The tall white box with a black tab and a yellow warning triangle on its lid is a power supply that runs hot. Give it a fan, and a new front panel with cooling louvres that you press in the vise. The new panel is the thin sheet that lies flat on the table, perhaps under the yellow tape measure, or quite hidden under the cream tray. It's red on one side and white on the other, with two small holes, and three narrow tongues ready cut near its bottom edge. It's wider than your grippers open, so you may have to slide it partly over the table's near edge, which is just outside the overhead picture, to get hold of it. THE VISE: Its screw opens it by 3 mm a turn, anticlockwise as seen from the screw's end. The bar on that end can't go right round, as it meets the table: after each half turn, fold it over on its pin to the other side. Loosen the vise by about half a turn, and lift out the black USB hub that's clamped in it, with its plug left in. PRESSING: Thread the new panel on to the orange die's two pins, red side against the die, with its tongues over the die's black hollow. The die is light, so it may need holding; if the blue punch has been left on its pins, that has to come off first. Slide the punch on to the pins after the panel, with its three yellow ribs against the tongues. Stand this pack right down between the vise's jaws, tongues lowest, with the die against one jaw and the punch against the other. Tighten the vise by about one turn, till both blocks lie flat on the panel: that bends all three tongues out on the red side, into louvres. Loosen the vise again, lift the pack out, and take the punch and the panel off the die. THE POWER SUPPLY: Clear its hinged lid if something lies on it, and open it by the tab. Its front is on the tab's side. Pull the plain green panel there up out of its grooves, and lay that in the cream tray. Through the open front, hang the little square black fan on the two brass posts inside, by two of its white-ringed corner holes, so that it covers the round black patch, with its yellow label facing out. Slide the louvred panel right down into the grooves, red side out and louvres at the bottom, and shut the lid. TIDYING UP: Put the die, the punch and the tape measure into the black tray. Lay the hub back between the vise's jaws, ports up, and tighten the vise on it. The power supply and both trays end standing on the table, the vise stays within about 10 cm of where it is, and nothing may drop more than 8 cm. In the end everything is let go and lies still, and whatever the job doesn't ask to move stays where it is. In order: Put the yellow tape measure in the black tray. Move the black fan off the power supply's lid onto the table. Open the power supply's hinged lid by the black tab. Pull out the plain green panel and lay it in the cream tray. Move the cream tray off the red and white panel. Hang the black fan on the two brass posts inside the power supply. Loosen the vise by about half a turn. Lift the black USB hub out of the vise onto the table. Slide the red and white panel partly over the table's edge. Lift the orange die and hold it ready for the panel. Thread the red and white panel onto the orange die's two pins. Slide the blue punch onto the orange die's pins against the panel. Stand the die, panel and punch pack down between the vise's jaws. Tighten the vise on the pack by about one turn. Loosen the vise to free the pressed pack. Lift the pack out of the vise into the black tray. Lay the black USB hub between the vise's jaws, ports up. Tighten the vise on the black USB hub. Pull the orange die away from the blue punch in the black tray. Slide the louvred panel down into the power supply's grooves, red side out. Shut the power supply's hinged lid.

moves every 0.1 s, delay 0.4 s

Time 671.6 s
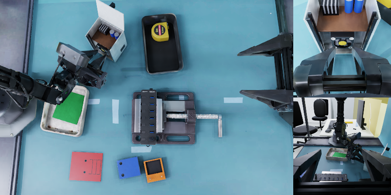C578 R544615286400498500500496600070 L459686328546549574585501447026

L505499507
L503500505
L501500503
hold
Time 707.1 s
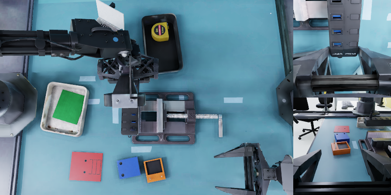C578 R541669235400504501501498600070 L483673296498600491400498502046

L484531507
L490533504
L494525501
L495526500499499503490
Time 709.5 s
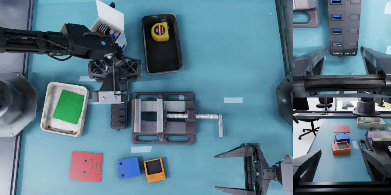C578 R541668235400504501501498600070 L473693302500600491400500502057

L494508500
L494509500
L494507500
L495507500
L495507500
L495507501
L495506501
L495506501
L495506500
L495506500
L495506501
L495506501
L495506500
L495506500
L495506500
L495506500
L496505500
L496503500
L498502501
hold
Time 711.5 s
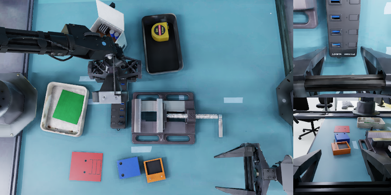C578 R541668235400504501501498600070 L473694302499600490400499502057

hold
hold
hold
L500490500
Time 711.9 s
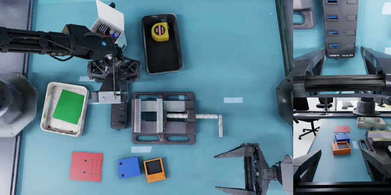C578 R541668235400504501501498600070 L472694302498599490400498502057

L500479500
L502471500
L506464502501500497500
L499459482502500497500
L490455462503500497500
L482466440504502497500
L475481428504504498500
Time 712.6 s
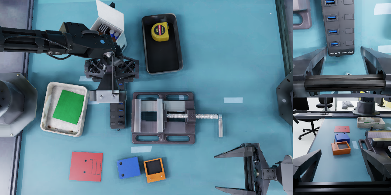C578 R541668235400504501501498600070 L470690302495599489400495502057

L471492426504504499500
L471496427504504498500
L472500429504504499500
L473502431504504498500
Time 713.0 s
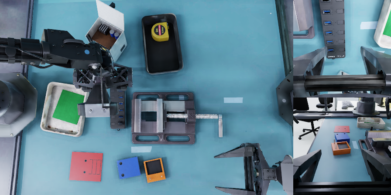C578 R541668235400504501501498600070 L466679289497600492400497500057

L478508444503504499500
L482513456502503499500
L492510477
L497505489
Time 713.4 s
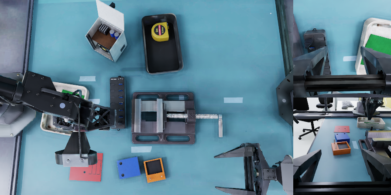C578 R541668235400504501501498600070 L455678264497600497400497503057

L499502497
L500502498
L500502499
L500501498
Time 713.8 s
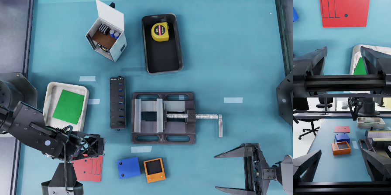C578 R541668235400504501501498600070 L450681251498600499400498506057

L500501498
L500501498
L500501498
L500501498
L500500498
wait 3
L500503499
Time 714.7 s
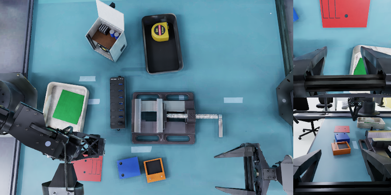C578 R541668235400504501501498600070 L450682250498600500400498505057

L500506498
L499509500
L499507500
L498507500
L498508500
L498509500
L499507500
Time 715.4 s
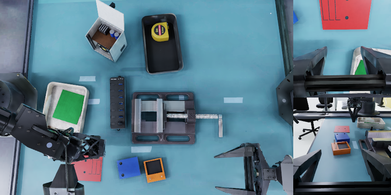C578 R541668235400504501501498600070 L450683250498600500400498505057

L499507500
L498508500
L498509500
L498507500
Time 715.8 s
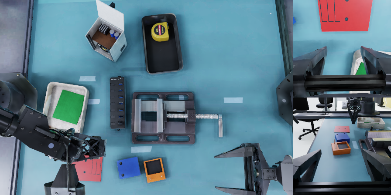C578 R541668235400504501501498600070 L450686250498600500400498505057

L498507501
L498508500
L498508500
L499509501
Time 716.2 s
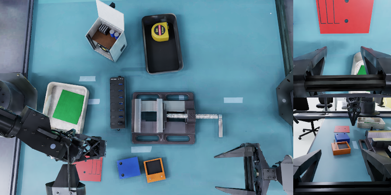C578 R541668235400504501501498600070 L450688250498600500400498505057

L499509501
L499508500
L499508501
L499508501
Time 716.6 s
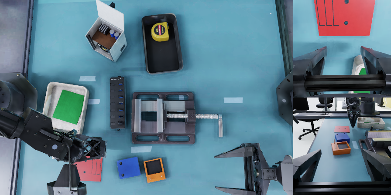C578 R541668235400504501501498600070 L449691250498600500400498505057

L499508501
L498508501
L498508501
L499508501
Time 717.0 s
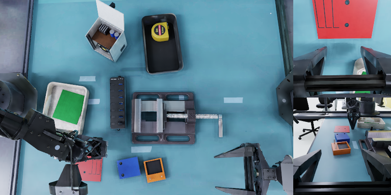C578 R541668235400504501501498600070 L449693249498600500400498505057

L499508501
L498509501
L498508502
L500500500
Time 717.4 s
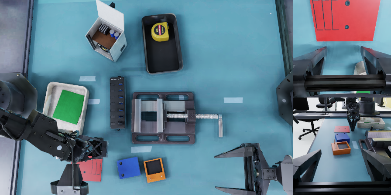C578 R541668235400504501501498600070 L449696249498600500400498505057

L500500500
L500499500
hold
hold
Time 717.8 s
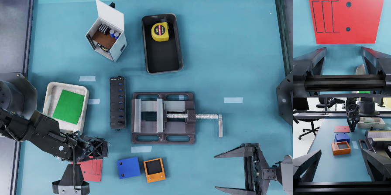C578 R541668235400504501501498600070 L450698249499600499400499505057

hold
L497500493500494499500
L494501487499488499500
L491501483499484500500
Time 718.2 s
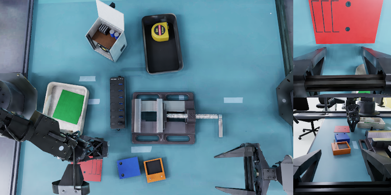C578 R541668235400504501501498600070 L449698249498600500400498505057

L492502484500481500500
L492502485500480500500
L492502483500480500500
L493501482500480500500
L494500481499481501500
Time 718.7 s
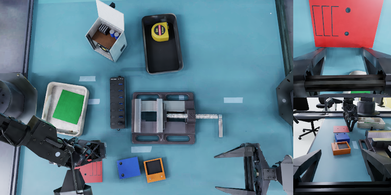C578 R541668235400504501501498600070 L448698246499600499401499488057

L495501481499481501500
L497500482499480500500
L499500481500480500500
L500500481500480500500
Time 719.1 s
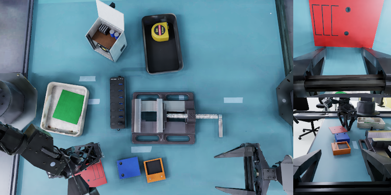C578 R541668235400504501501498600070 L447698241499600499408499462057

L502501481499480500500
L503500481499480500500
L505500482500481500500
L505499481500482500500
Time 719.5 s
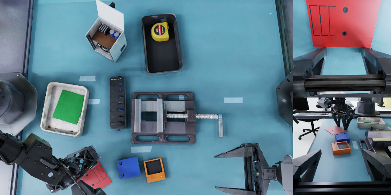C578 R541668235400504501501498600070 L446698236499600499421499438057

L511497483499490500500
L515497485499497499500
L519497487
L520497487
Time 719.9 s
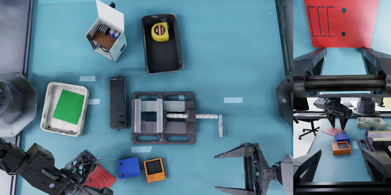C578 R541668235400504501501498600070 L448698230499600500440499420058

L521498487
L522500487
L522500488
L522498489
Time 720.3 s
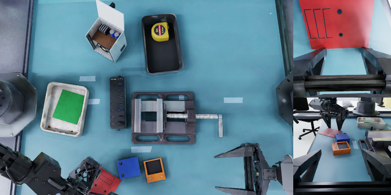C578 R541668235400504501501498600070 L452698226499600500445499416058

L523496490
L522497490
L518498493
L517499494
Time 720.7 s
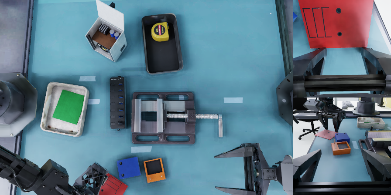C578 R541668235400504501501498600070 L456698222499600500445499416058

L513501497
L511500498
L511499498
L512499497
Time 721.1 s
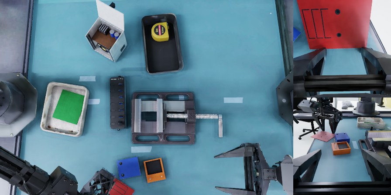C578 R541668235400504501501498600070 L461698218499600500445499416058

L513499497
L512499498
L510499499
L508497500
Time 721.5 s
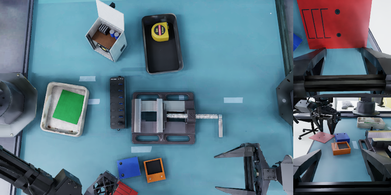C578 R541668235400503501501498600070 L464698217500600499445499416058

L506496501
L506495502
L500500500500500500500
hold
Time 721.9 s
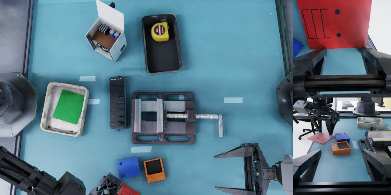C578 R541668235400503501501498600070 L465698215499600500445499416058

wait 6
L499490502
L498480503
L497471503
L499462502
L521462510498490497512
L543465519498480497512
